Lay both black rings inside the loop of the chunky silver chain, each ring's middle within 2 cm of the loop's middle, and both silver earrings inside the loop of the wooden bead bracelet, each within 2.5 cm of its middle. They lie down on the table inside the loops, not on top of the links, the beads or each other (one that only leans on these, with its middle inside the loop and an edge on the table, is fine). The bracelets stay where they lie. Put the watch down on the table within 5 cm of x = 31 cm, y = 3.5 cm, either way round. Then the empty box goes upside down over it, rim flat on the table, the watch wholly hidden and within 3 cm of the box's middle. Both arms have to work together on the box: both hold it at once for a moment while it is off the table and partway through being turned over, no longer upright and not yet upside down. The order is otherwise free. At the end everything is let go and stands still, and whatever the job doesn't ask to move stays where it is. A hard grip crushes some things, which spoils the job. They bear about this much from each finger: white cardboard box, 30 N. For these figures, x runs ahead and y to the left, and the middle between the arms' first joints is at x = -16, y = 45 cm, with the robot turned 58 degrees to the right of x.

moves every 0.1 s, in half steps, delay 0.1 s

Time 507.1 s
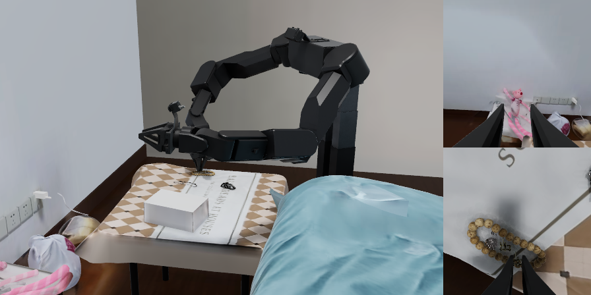C520 R476704741500600501412500452012e485613803 L442618601402495517517500599030e561630617

R498498499500500500506
hold
hold
hold
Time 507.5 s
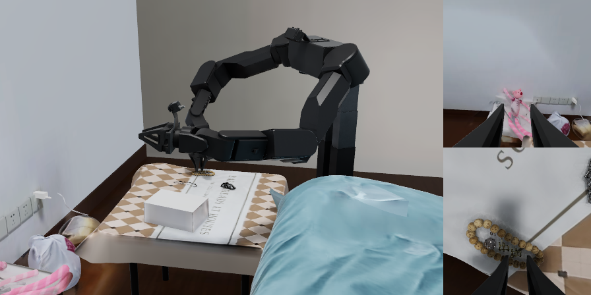C520 R476704741500600500412500452020e485612803 L442618601402495517517500599030e561630617

R499486502
R497472501
R482438508
R471412515
R445396527
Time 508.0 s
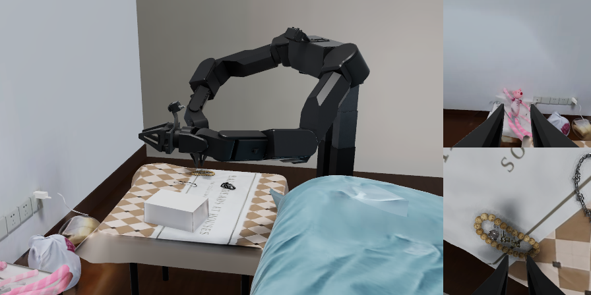C520 R475697741501600501413502451020e484608804 L442618601402495517517500599030e561630617

R440394529
R453420523
R463446518
R484478513e505496515
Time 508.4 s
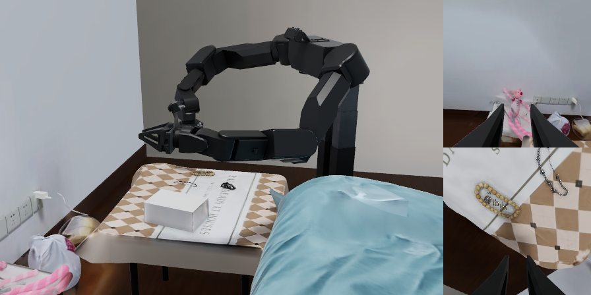C520 R466678744500600500413500450020e484596808 L442618601402495517517500599030e561630617

R494496511e504506512
R500502506
R504508512
R504508512
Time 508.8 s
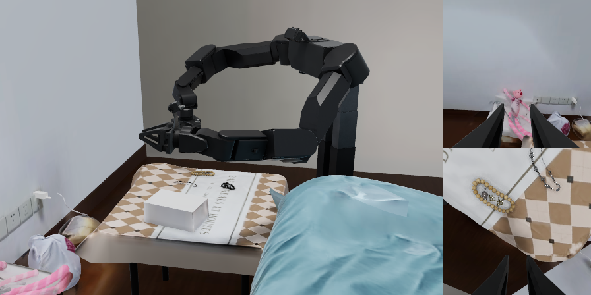C520 R463676745498600500413499450020e484595809 L442618601402495517517500599030e561630617

R504508512
R504506508
R500502504
hold
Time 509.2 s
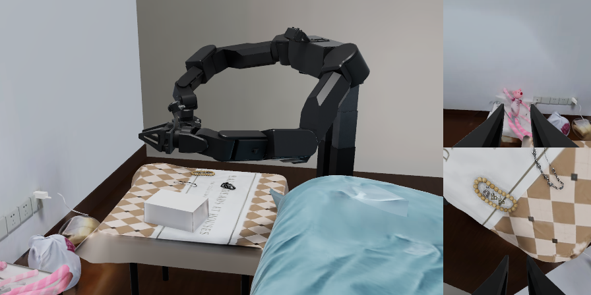C520 R464677746499600501413500451020e484596810 L442618601402495517517500599030e561630617

hold
hold
hold
hold
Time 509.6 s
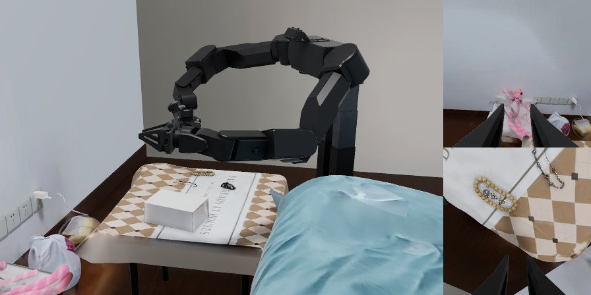C520 R464677746499600501413500451020e484596810 L442618601402495517517500599030e561630617

hold
hold
hold
hold
